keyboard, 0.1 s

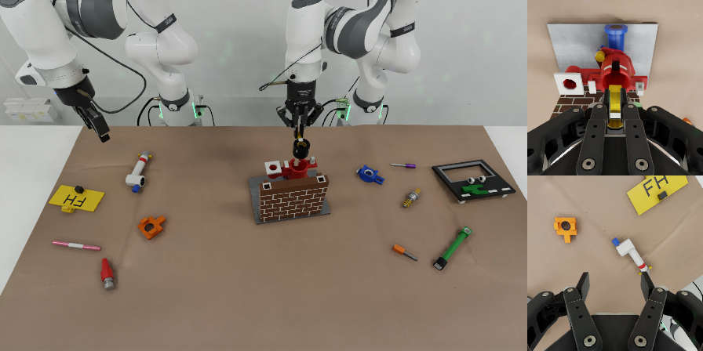R -423 580 577, -1 100 0, -72 -1 70, 66. L 106 650 646, 3 97 -24, 99 1 16, 14. Camera 876, 1 80 60, 100 -1 0

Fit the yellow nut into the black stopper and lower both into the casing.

R> x1 L> a1 f4 s1 x14
